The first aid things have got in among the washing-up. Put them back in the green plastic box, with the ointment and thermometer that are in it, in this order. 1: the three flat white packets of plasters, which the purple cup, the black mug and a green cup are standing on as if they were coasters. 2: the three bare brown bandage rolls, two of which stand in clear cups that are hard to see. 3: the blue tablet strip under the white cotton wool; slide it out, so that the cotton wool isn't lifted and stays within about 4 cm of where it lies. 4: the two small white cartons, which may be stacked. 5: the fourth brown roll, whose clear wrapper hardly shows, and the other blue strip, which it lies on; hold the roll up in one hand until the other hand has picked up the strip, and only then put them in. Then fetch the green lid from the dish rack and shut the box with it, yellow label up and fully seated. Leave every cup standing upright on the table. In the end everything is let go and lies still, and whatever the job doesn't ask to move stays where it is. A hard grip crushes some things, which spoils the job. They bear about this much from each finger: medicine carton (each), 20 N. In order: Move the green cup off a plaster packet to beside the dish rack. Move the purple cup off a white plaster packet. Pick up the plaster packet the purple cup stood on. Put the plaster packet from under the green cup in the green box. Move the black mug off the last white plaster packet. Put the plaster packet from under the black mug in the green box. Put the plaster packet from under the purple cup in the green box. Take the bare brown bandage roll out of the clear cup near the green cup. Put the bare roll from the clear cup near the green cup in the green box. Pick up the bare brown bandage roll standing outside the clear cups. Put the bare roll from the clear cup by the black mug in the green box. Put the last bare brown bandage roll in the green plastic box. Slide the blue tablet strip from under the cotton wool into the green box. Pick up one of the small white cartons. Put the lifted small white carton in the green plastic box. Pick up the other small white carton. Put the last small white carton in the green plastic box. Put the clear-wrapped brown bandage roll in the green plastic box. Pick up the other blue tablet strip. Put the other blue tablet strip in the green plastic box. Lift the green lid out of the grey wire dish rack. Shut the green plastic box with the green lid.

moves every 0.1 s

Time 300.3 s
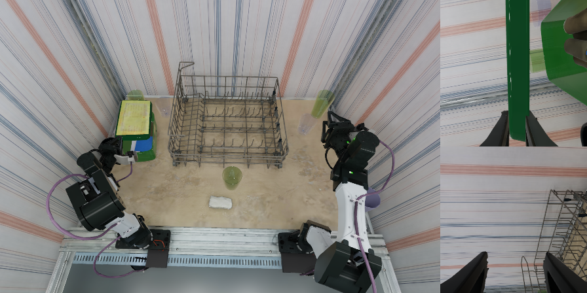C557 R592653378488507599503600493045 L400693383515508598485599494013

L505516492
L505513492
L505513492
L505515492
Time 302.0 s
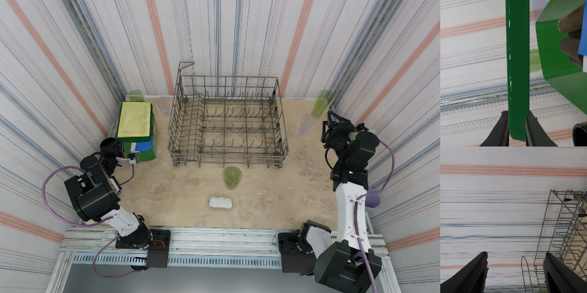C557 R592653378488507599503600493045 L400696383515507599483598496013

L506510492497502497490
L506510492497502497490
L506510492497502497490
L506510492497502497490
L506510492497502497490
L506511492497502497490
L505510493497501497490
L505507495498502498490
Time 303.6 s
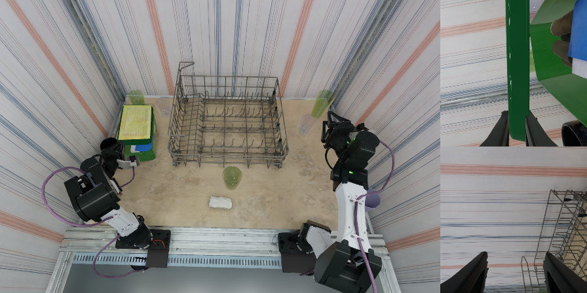C557 R592653378488507599503600493045 L400698381515509598484599494013

L503501499
L502501499
L502501499
L502501499
L503506498
L505511497501501500490
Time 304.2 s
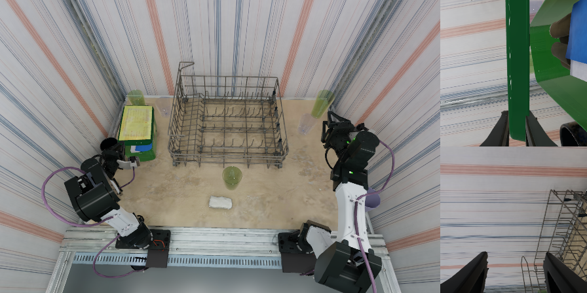C557 R592653378488507599503600493045 L401699381516509598485599493013

L506514496
L505514497503502501490
L504509499504502503490
L502506501505502503490
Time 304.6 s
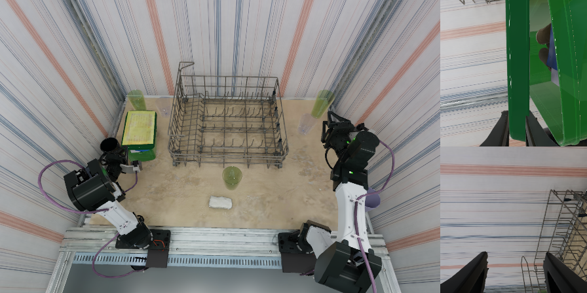C557 R592653378488507599503600493045 L402706380517510598486599493013

L501504499504501503490
L500505498503501502490
L498503496
L497502495
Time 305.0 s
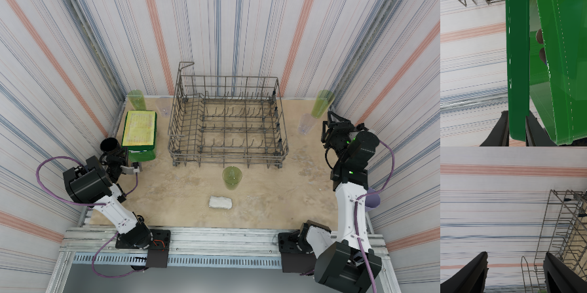C557 R592653378488507599503600493045 L401707379517508598484599495013

L496502494
L497502494
L497502494
L497503494
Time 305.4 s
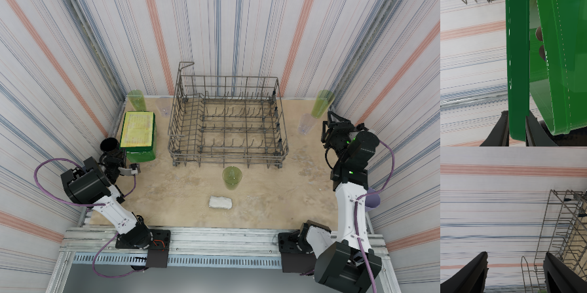C557 R592653378488507599503600493045 L400707377517507598484599496013

L497503494
L497503493
L499503495
L500502497
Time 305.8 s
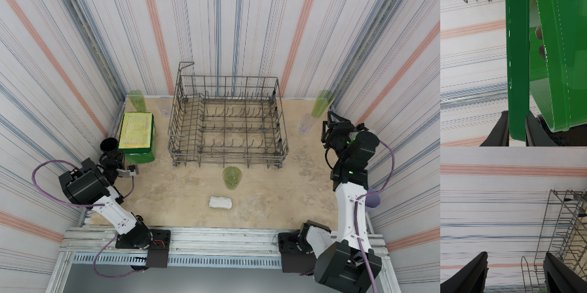C557 R592653378488507599503600493045 L399707376517507598484599496013

L501502499
L501502499
L501502499
L501502499
L501502499
L501502499
L501502500
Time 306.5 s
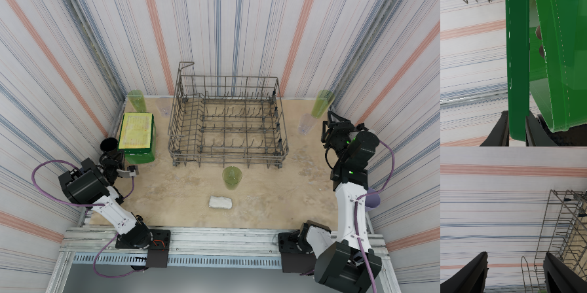C557 R592653378488507599503600493045 L399707376517507598484599496013

L501502500
hold
hold
hold
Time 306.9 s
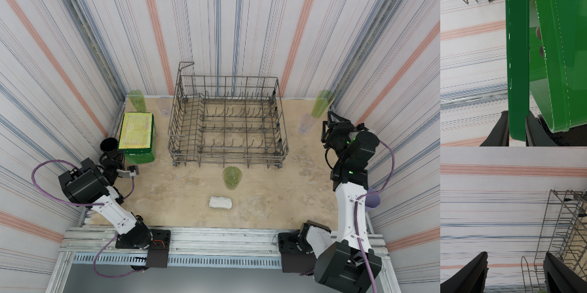C557 R592653378488507599503600493045 L399707376518506598483599497013

hold
hold
hold
L500502500
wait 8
L500502500499500499514
L500502500499500499511
L500501500499500499509
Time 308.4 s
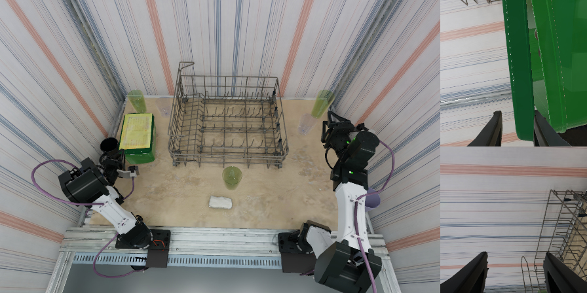C557 R592653378488507599503600493045 L399707376518507598484599496024

hold
hold
L499498500
L495498494500498500500
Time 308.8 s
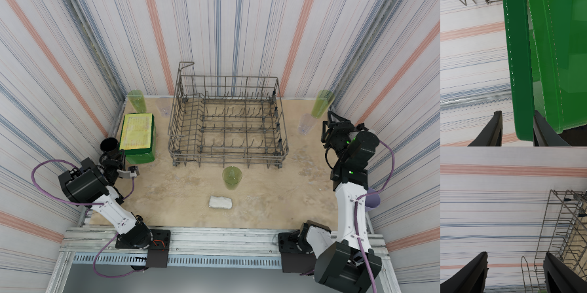C557 R592653378488507599503600493045 L399708375518508598485599495024

L491499488
L489500483500497501500
L490498483
L495497487
